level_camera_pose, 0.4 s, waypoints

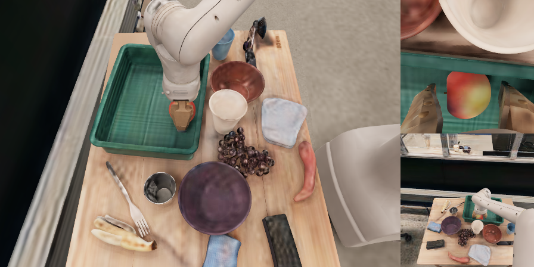R -47 586 372, 0 100 0, -1 0 -100, 89. Camera 623, 0 89 46, 100 0 0
R488646343500600500499500400089

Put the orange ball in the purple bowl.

R488648343500600500499500400079
